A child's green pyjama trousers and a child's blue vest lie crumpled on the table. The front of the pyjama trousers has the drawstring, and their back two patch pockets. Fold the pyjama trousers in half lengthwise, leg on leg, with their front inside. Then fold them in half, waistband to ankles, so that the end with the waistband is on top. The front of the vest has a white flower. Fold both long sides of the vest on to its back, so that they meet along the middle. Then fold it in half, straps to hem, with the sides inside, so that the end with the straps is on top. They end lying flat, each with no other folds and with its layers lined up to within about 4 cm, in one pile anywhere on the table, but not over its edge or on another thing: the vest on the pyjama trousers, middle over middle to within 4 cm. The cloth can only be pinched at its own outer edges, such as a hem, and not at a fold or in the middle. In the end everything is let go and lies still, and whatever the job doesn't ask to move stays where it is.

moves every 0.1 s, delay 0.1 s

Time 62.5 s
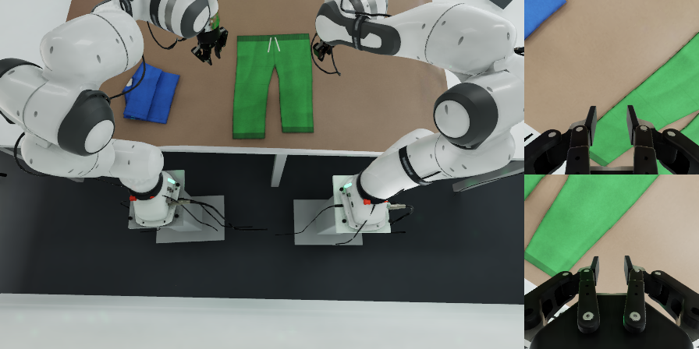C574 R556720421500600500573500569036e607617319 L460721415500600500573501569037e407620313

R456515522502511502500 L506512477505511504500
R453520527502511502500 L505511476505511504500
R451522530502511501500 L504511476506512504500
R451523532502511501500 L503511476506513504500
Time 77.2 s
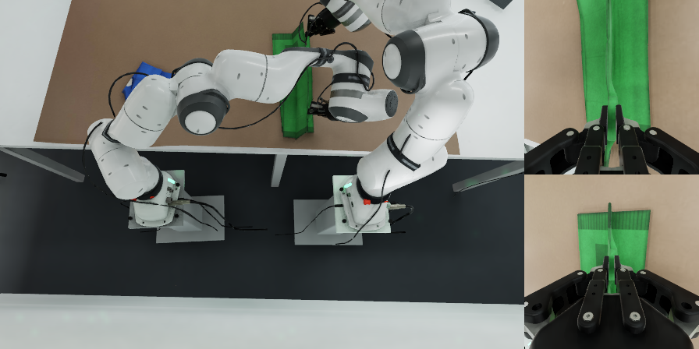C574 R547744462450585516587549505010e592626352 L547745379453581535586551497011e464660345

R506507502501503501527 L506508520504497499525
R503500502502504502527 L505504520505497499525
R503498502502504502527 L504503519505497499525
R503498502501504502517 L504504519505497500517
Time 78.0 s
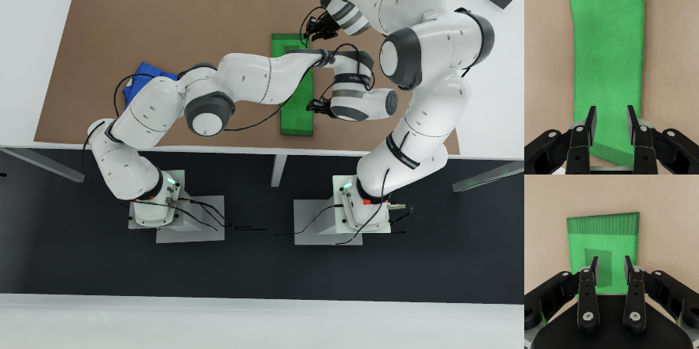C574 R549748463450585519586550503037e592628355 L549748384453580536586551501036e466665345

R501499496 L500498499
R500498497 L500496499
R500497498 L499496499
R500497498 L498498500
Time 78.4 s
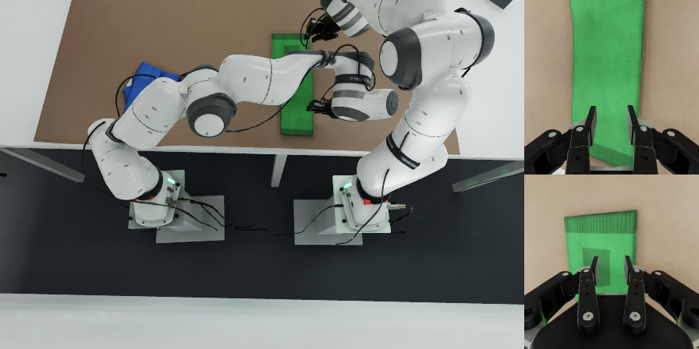C574 R549748463450585519587550503037e592628354 L549748384452580536586550502036e467667345

R507488497 L504491496
R514481495 L511483492
R524469492 L521471486
R532461488 L530464481
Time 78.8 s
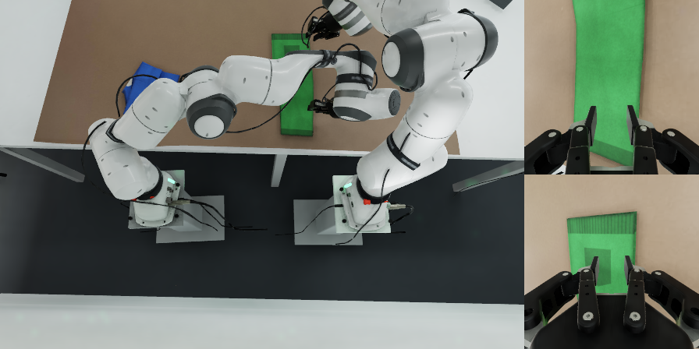C574 R551745463450584520586550503037e593626352 L550745382452580536586550503036e468667344

R530456481497493496500 L521460490498504498500
R526454477495489493500 L509459500496506497500
R516463475494485490500 L488472515494508495500
R508473476495483488500 L471479527493509495500
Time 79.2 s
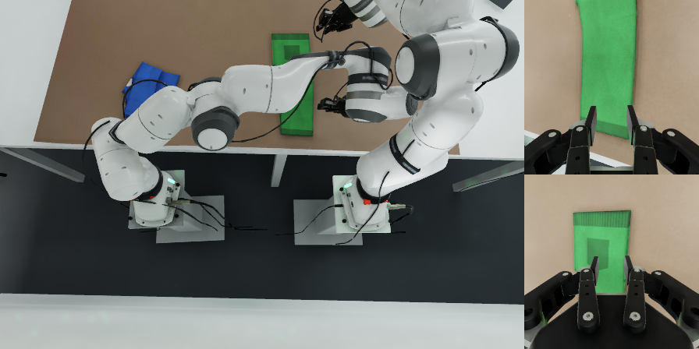C574 R559732459451586517587548510037e597622344 L556733378455581538588548502036e470668339

R504485479495482486500 L459487530492510494500
R502491482495482485500 L448492527491511494500
R500495485496482484500 L442495522491512495500
R499495486497481484500 L439497518492512495500
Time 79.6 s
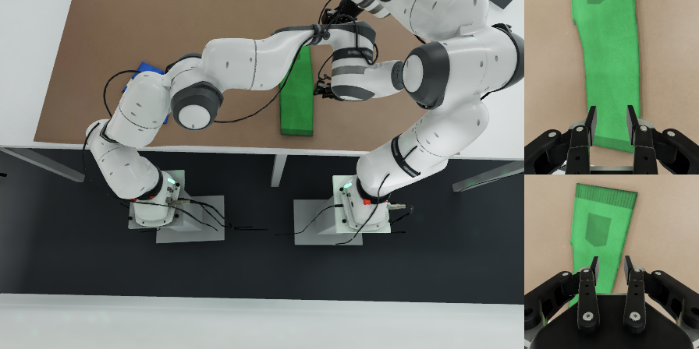C574 R560726452459591506589538527037e598620338 L551728389464586536591541492036e459655347

R498494485498481483500 L439497515493512495500
R499493485498481483500 L440498514493512495500
R500492484499481483500 L440498514492512495500
R501491485500481483500 L441498515492511495500
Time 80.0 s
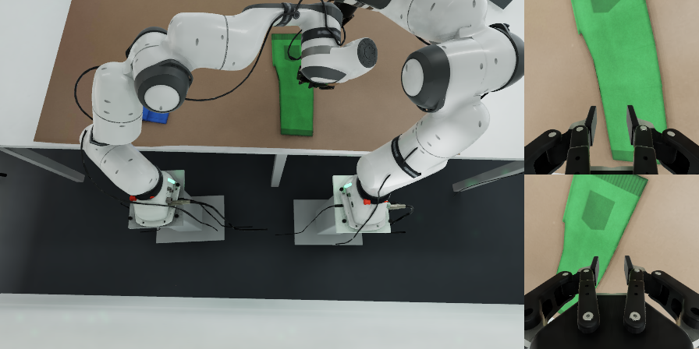C574 R559725447473596499586525545037e598620337 L538726398473590533592535480036e442641350

R502491485502481483500 L442498516492511495500
R503491485503480484500 L443498516492511495500
R503491484503480484500 L445498515492511495500
R504492482504480484500 L446498514493511495500
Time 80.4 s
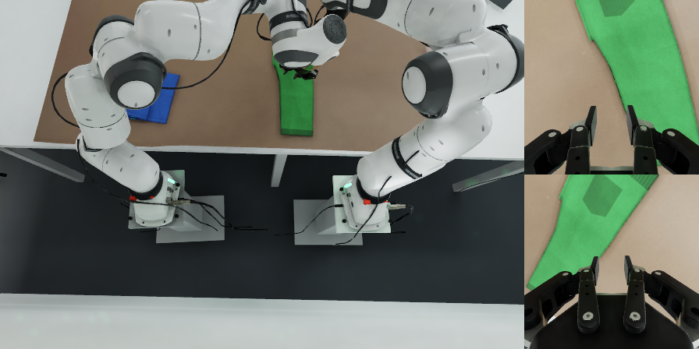C574 R557722442487599498577512562037e597619334 L525725406480594528591528468036e429632347

R506494486503486487500 L447497515493511495500
R507497490501492491500 L447497515493510495500
R509498495500497494500 L447497516493510495500
R510500499500499495500 L447497518493510495500
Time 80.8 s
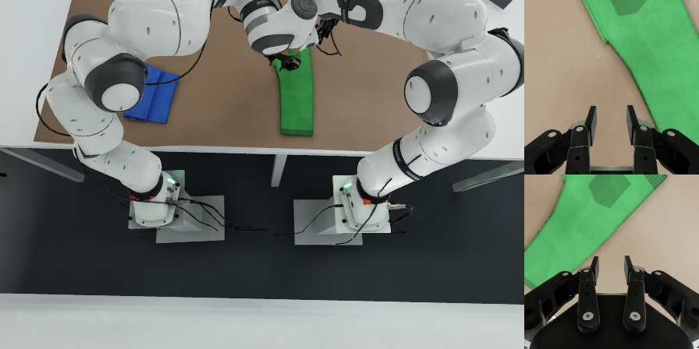C574 R556720438496600500569503573037e597618331 L513723414487597522588521457036e421627342

R510500500500499496500 L448497519493510495500
R509500501500499496500 L449497519493510495500
R507500500499500497500 L450497519493510495500
R504499500 L451497519493510495500
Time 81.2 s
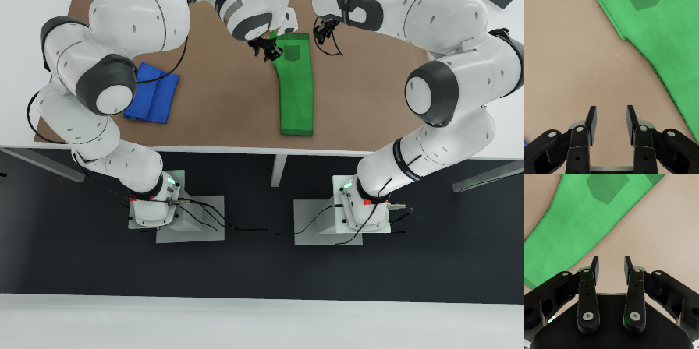C574 R558721438498600500568501574037e597618330 L500722422492599514583514446036e416624339

L464499511495507496500
R499498502 L467499509496507497500
R499498502 L471499506495506497500
R499498502 L471498506495506497500
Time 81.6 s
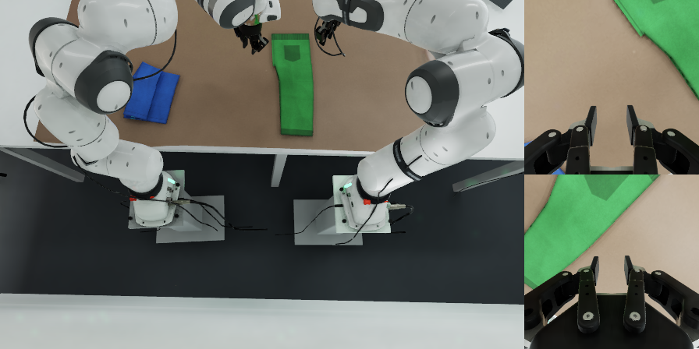C574 R559721437499600499567501574037e597618330 L490721428496600508579509439036e413624338

R499499502 L475497503496504498500
L477496502497504498500
L480495500497503498500
L481495500496503497500
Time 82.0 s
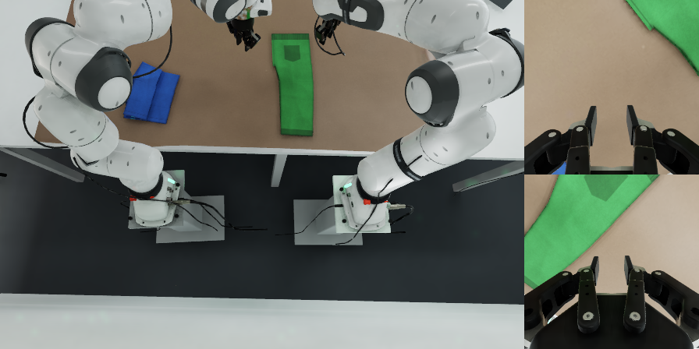C574 R559720438499600499568501574037e597618330 L485722431497600505575506435036e412624339

R499502501 L482494501496503497500
R499502501 L483495501497503498500
L485495501497502498500
L487496500497502498500
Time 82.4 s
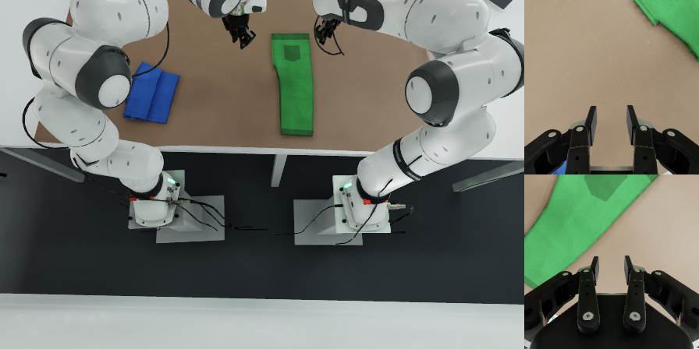C574 R559720438499600499568501573037e597618330 L481721433497600503573504432036e412624339

L487496500497502497500
L489497499497501497500
L491498498498501497500
L494498497
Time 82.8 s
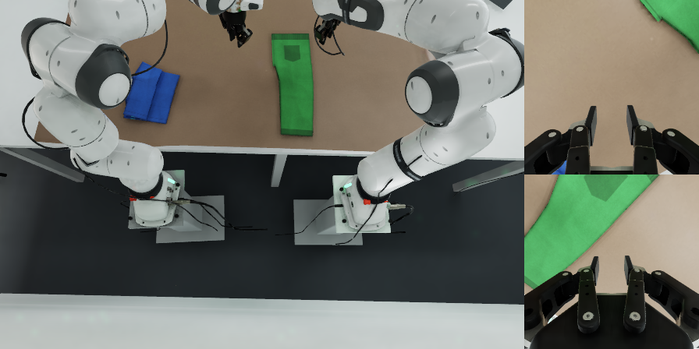C574 R559720438499600499568501573037e597618330 L479721434497600501572503431036e411624339

L495498496
L495498496
L495499496
L494498497
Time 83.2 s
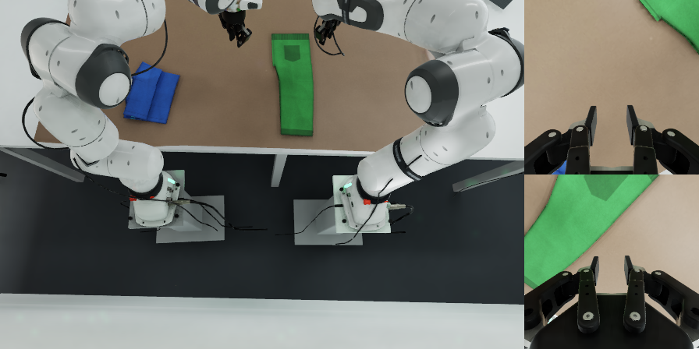C574 R559721438500600499568501573037e597618331 L479721434498600501572501431036e411624339

L495499497
L496499496
L497500495
L498501496
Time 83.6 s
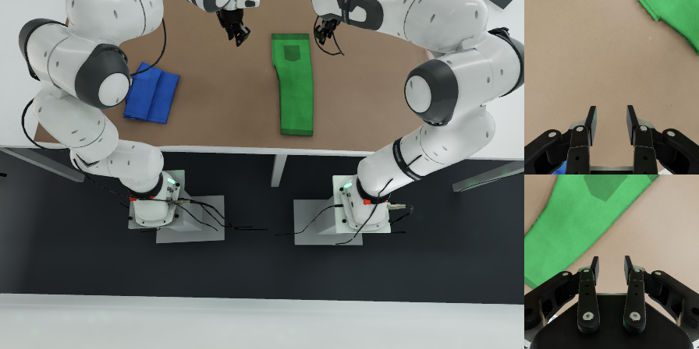C574 R559720438500600499568501573037e597618331 L478720435500600500572500431036e411624339

L499501497
hold
hold
L502501502
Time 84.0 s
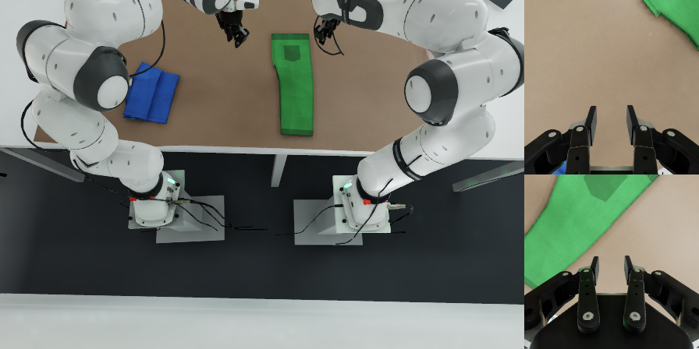C574 R558720438500600499568501573037e597618331 L477720433499600500572500431036e411623337

L502501502
L502501502
L502501502
L502501502
L502501502
L501501501
hold
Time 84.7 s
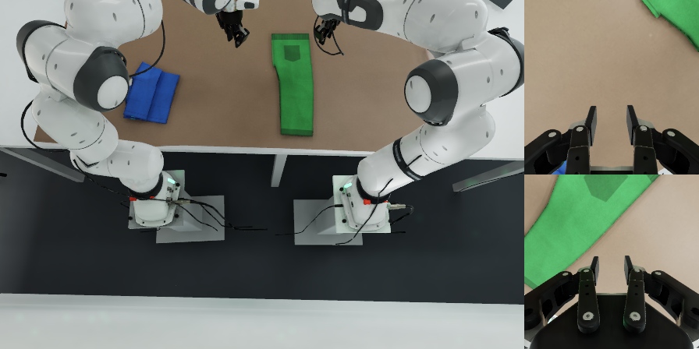C574 R558720438500600499568501573037e597619331 L477720433500600500572500431036e411623337

R494506510501494500516
R487512520501488500516
R480518530500483500515
R476522536500480500500
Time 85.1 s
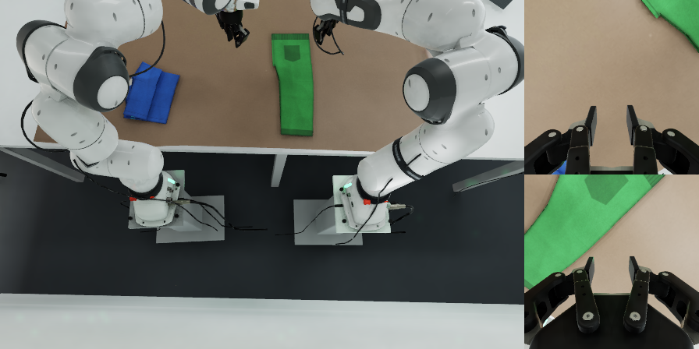C574 R557722440500600500564500577051e596619333 L477720433500600500572500431036e411623337

R475524539500479500500
R475524540500479500500
R476523539500479500500
R476521539500478500500
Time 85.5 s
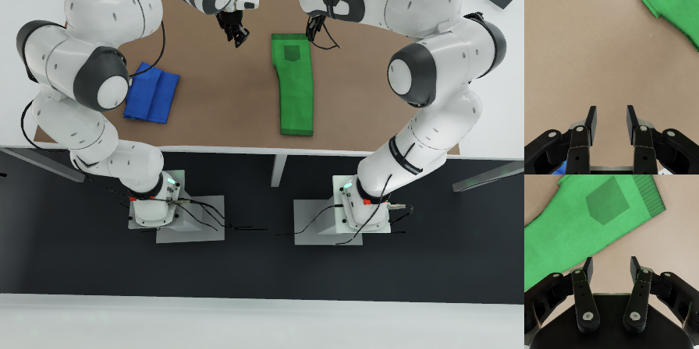C574 R550729450500600500548500587052e591623345 L477720433500600500572500431036e411623337

R476520539500478500500
R476519539500478501500
R476519539500478501500
R476519539500479501500
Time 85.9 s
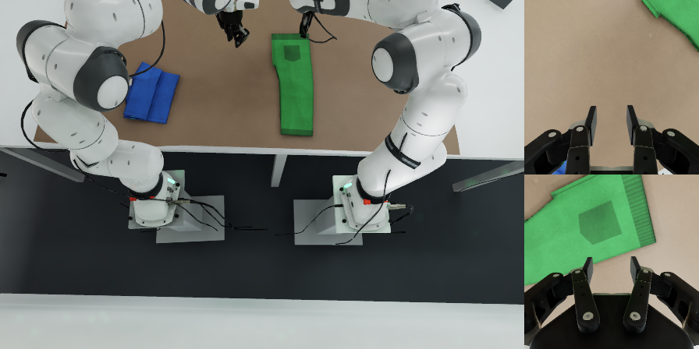C574 R543735460500600499530500596052e586630356 L477720433500600500572500431036e411623337

R477520538500479500500
R477520538500479500500
R480524535500480500500
R483526530499482500500
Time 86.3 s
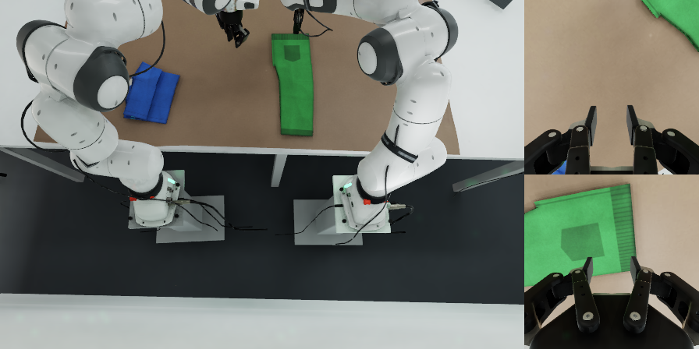C574 R536741469500600500513499599052e582637365 L477720433500600500572500431036e411623337

R489520522499487500500
R494519514499492500500
R498517508499494501500
R500515505499495501500
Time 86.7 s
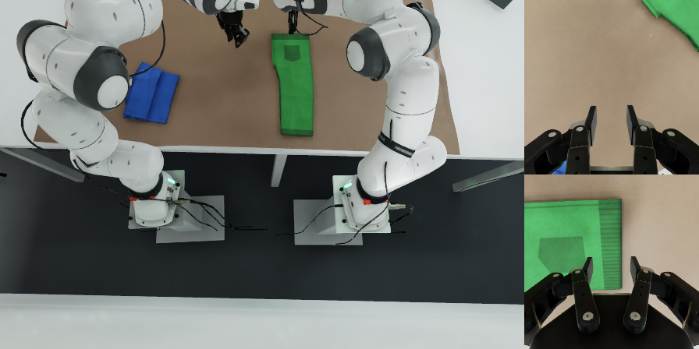C574 R531750476501600500500500600052e579645372 L477720433500600500572500431036e411623338

R501513504500496501500
R500509505501497501500
R500508505501497501500
R501507504501497501500
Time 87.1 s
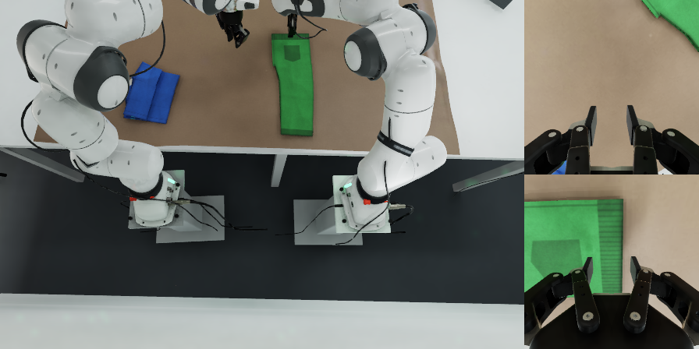C574 R531755476501600499499501600052e578648374 L477720433500600500572500431036e411623338

R501507503501497501500
R500508503500497501500
R501508503500497501500
R500506503501497502500
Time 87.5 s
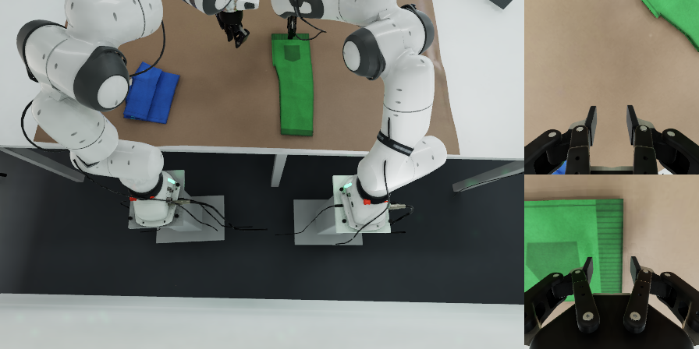C574 R531757476502600499498501600052e578649375 L477720433500600500572500431036e411623338

R500503504501497502500
R501500503501497502500
R501498502
R501498502
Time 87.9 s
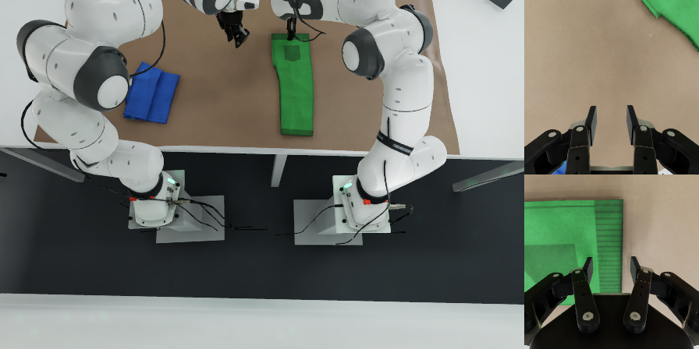C574 R531759477501600499498501600052e578649376 L477720433500600500572500431036e411623338

R501498502
R502498501
R502499500
hold
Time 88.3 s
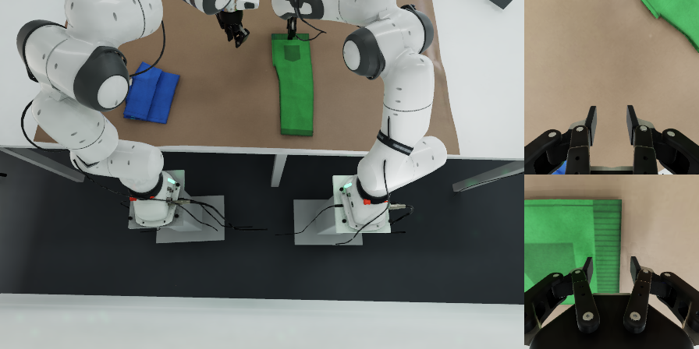C574 R531759477500600500496500600052e578649376 L477720433500600500572500431036e411623338

R500499498
R500499498
R500499498
R500499498
R501499498
R501499498
R501499498
R500499499
R500498499
R500498499
R500498499500501500460
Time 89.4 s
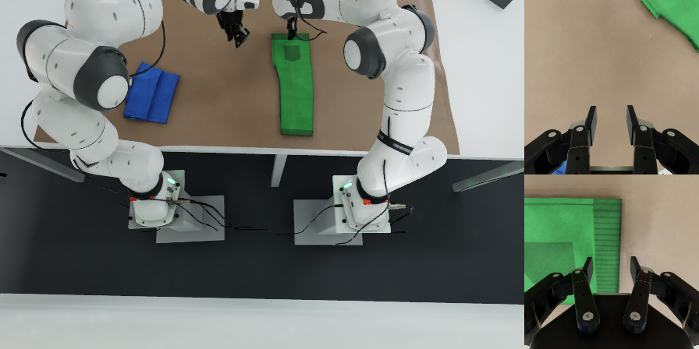C574 R531759477500600500496500600052e579649376 L477720433500600500572500431036e411623338

R500499499500501500460
R500499499500501499460
R500500499500501499463
R500500499500501500478
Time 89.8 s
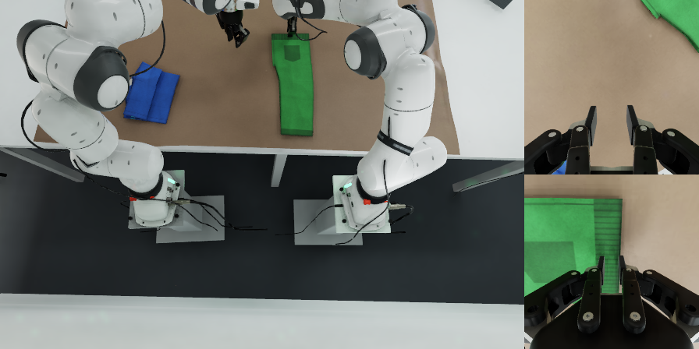C574 R531758477500600500496500600017e579649376 L477720433500600500572500431036e411623338

R500500499500501499488
R500500499500501500488
R500500500500501500488
hold
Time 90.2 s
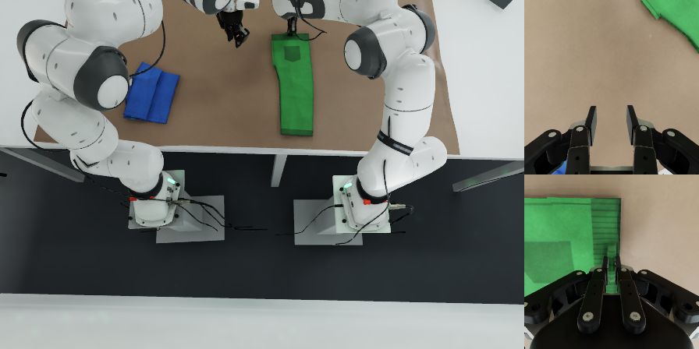C574 R532758477500600500496500600012e579649376 L477720433500600500572500431036e411623338

hold
hold
hold
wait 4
R500494514502500500490 L488500493501503500500
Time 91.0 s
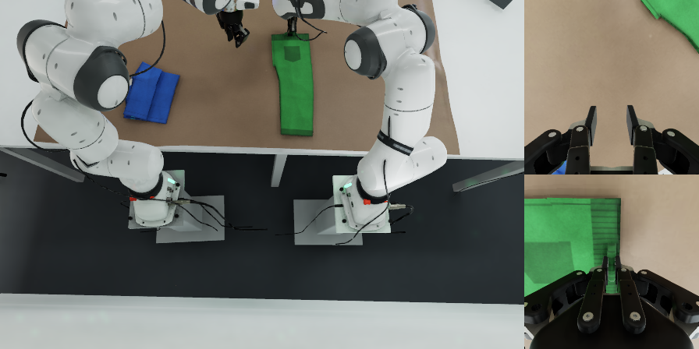C574 R532758477500600500496500600012e579649376 L477720433500600500572500431036e411623338

R500488527504500500490 L476500487501507499500
R499485541506500500490 L464500480502510498500
R498485550507499500490 L454499474504511497500
R498491555507499499490 L449496471506511496500
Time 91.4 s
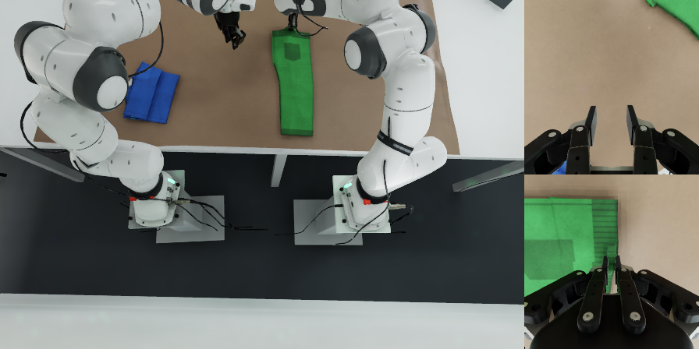C574 R532754482499600504498496600011e579650376 L474721432501600498566498425036e410623335

R498498558506498499490 L447494468507511496500
R498502560506498498490 L447494467507510496500
R498504562507497498490 L448495467507510496500
R499491552508497498490 L452496469507510496500
